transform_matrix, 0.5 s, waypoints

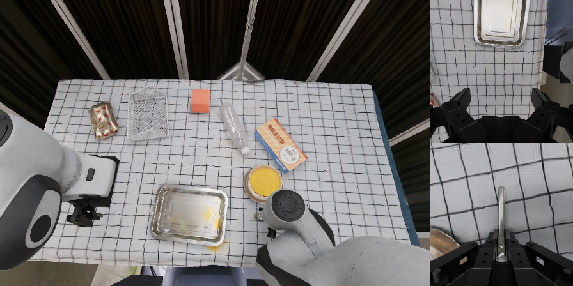R 299 -228 23, -3 -14 -99, -98 21 0, 7. L 324 240 291, -4 1 -100, -100 1 4, 85. Camera 246 -22 855, 37 0 -93, 3 -100 1
right matrix: -0.211 -0.977 -0.030 0.299 -0.968 0.213 -0.136 -0.228 0.139 0.000 -0.990 0.023; gripper: 0.007
left matrix: -0.008 -0.999 -0.044 0.324 -1.000 0.008 0.007 0.240 -0.007 0.044 -0.999 0.291; gripper: 0.085

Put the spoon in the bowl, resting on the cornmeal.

right matrix: -0.358 -0.930 -0.087 0.329 -0.913 0.368 -0.178 -0.226 0.198 0.016 -0.980 0.105; gripper: 0.000
